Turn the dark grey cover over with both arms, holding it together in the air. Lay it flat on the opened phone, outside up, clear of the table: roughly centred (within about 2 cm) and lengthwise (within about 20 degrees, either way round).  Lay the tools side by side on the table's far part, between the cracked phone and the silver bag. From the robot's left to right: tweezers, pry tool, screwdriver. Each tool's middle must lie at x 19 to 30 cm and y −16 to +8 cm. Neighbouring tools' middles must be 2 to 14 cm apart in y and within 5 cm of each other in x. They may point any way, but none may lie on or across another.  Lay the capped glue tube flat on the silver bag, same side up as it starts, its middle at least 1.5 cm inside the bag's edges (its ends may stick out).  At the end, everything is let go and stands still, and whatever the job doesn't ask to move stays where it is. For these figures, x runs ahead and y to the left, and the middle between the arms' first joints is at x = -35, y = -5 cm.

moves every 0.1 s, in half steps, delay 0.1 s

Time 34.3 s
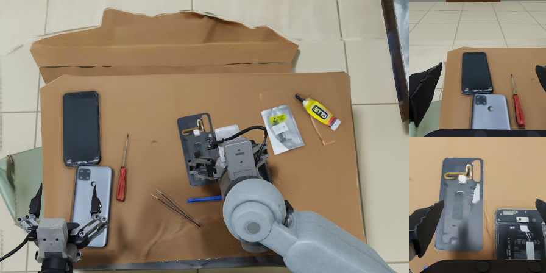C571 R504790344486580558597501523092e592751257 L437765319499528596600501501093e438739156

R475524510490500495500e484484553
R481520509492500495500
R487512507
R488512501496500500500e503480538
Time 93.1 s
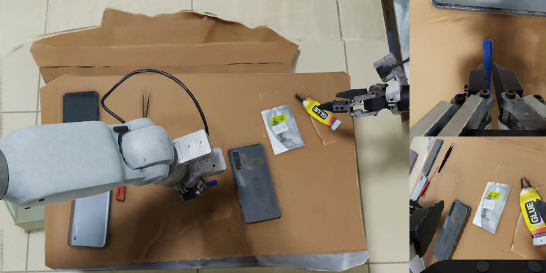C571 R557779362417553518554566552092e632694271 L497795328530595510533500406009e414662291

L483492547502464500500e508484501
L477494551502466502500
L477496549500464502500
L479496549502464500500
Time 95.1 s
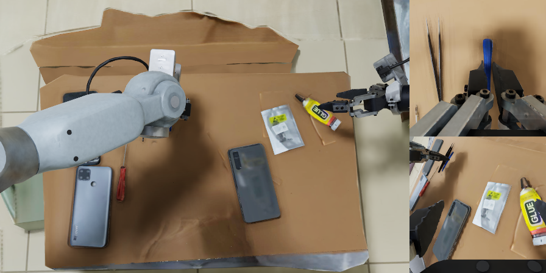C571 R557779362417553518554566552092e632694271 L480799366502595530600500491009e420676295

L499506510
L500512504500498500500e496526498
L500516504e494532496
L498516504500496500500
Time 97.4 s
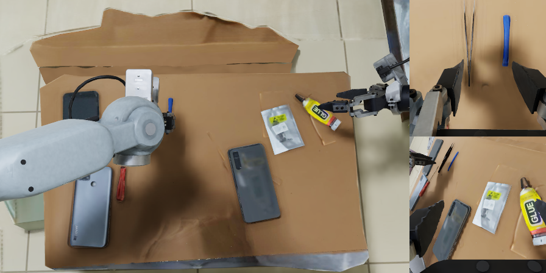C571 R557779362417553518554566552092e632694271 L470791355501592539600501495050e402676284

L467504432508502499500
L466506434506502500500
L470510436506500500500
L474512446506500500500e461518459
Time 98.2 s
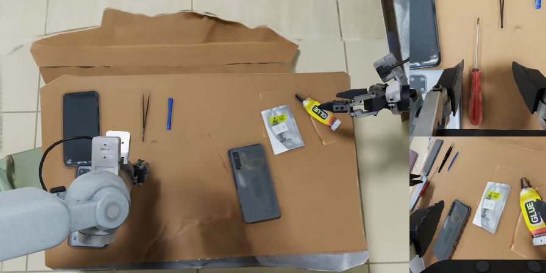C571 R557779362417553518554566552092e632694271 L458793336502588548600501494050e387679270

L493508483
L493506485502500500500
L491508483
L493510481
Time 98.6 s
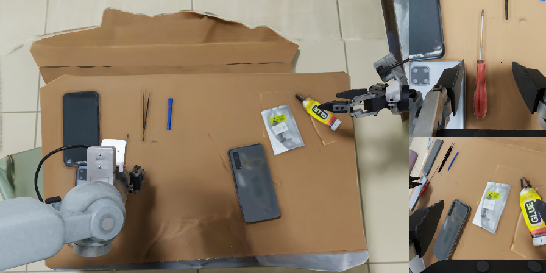C571 R557779362417553518554566552092e632694271 L457794333502587549600501494050e385679268

L491508485502500500500
L491508485
L493508485
L498504494
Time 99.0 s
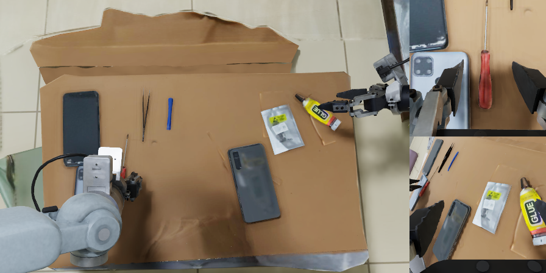C571 R557779362417553518554566552092e632694271 L455796331502587550600501494050e384680266

hold
hold
hold
L500512496500500500474
L503522492502500498474
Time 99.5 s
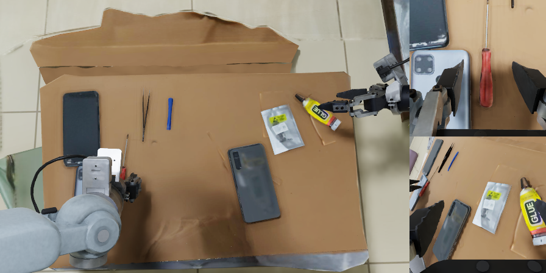C571 R557779362417553518554566552092e632694271 L455796330502587550600501495044e384680266

L503528492500500498481
L500528494500500500494
L500520500
L500516498
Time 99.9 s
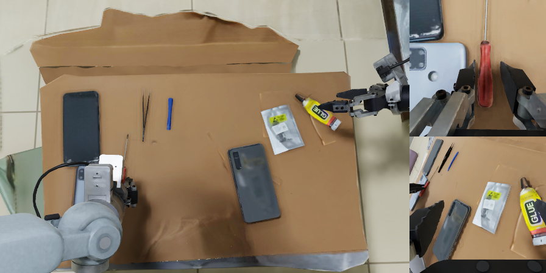C571 R557779362417553518554566552092e632694271 L456801329502586551600500495025e385683267

L500506502500500500483
L500502502500500500483
L500502502500500500488
L500502500500500500495
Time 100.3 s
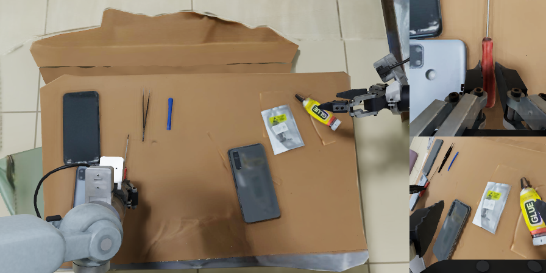C571 R557779362417553518554566552092e632694271 L456802329502586551600500495014e385683267

L500496500500500500495
L500490500500502500495
L500472500
L498458502
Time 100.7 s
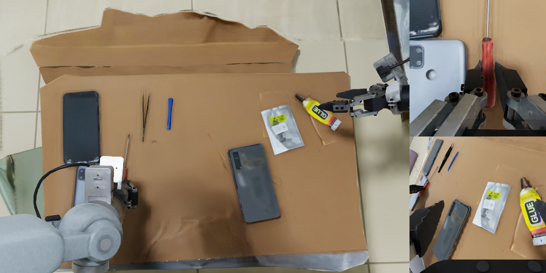C571 R557779362417553518554566552092e632694271 L456800329503586550600500494014e384682266

L500470502
L502486504e495504492
Le496510494
hold
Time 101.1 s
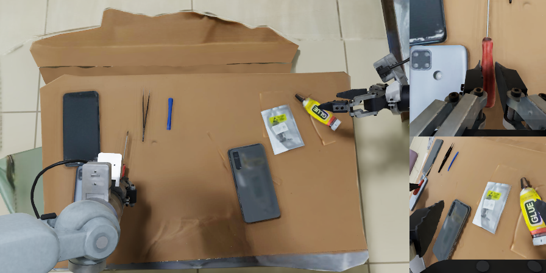C571 R557779362417553518554566552092e632694271 L456796329503586550600500494014e383681265

hold
hold
L513494515
L528488528
L545484541
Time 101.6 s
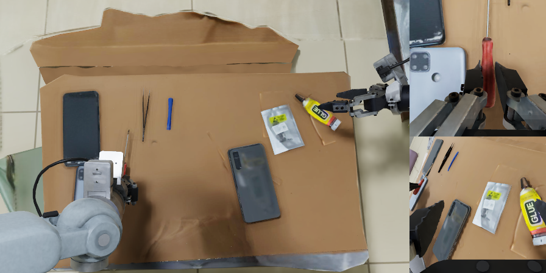C571 R557779362417553518554566552092e632694271 L459795331503586550600500494014e385682267

L551484550
L553482552
L551488552500498502490
L550494554e543526539
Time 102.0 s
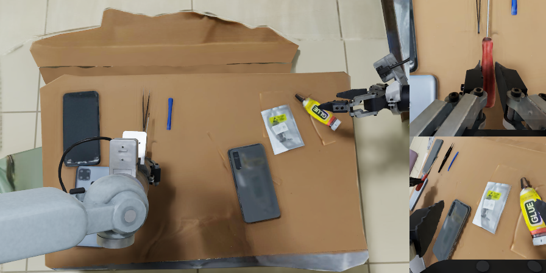C571 R557779362417553518554566552092e632694271 L469793340502587550600501494014e393683276

L553496552e540530533
L549506549
L553508552
L551510550
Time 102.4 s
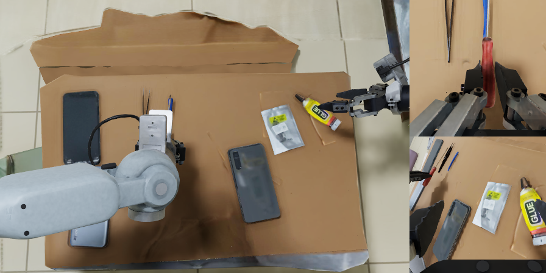C571 R557779362417553518554566552092e632694271 L480793350502587550600501494014e403687284

L543514545
L534518536
L528518530e531528512
L524516524e526526508
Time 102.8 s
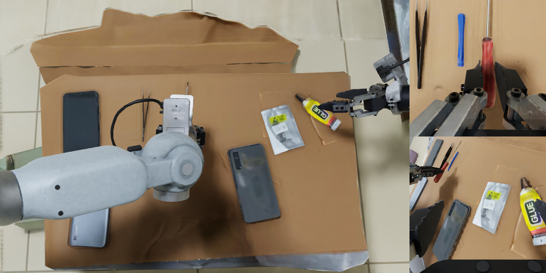C571 R557779362417553518554566552092e632694271 L488796357502587550600501494014e411691289

L519512519
L513506515
L511508511
L508512507
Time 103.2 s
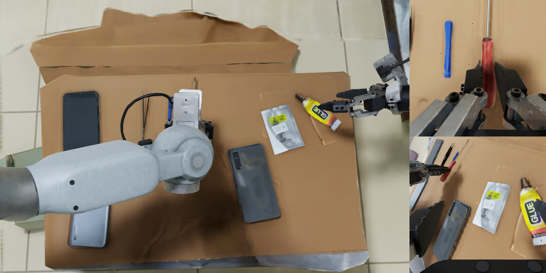C571 R557779362417553518554566552092e632694271 L491798360501587550600501495014e415694290

L508514505
L506514504
L506514504
L504512504
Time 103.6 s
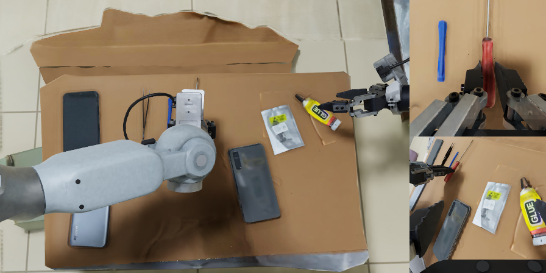C571 R557779362417553518554566552092e632694271 L492801361502587550600501495014e416696290

L504506502500500500518e502516496
L502504500500500500518e498516496
L500502500500500500515
L498500504500500500506
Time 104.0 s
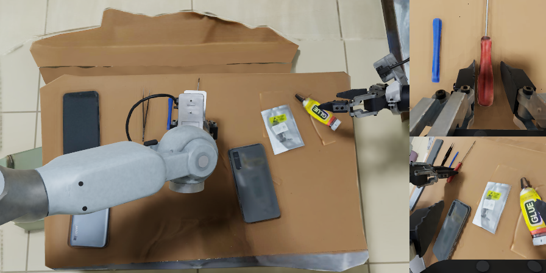C571 R557779362417553518554566552092e632694271 L493802361502587550600501494030e417698290

hold
hold
hold
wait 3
R500504502502498494470 L496484498
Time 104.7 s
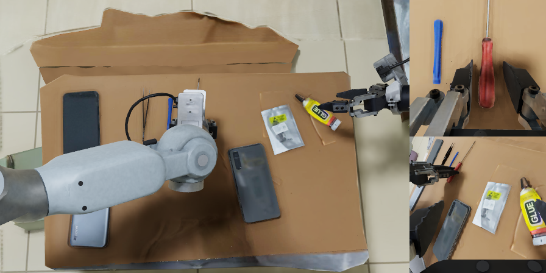C571 R557779362417553518554566552092e632694271 L492802361502587550600501494031e416697290

R500510504507496488470 L494470498
R496514504511494483478 L476454492
R496518502512492477493 L459450483
R494512502509492483500 L459460485
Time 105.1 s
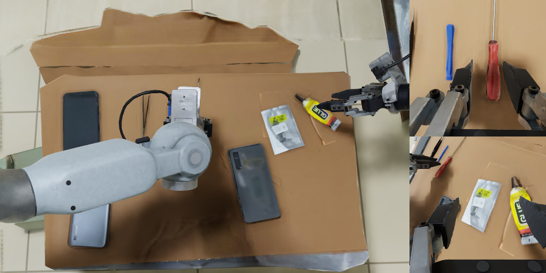C571 R558782363424563519560555559063e632693271 L487794360502587550600501495031e410694287

R492510501509492485500 L461468481e454492471
R496518502511494483500 L450472475e444494462
R492514501511492483500 L440474474
R496510500507494488500e499486508 L465482482
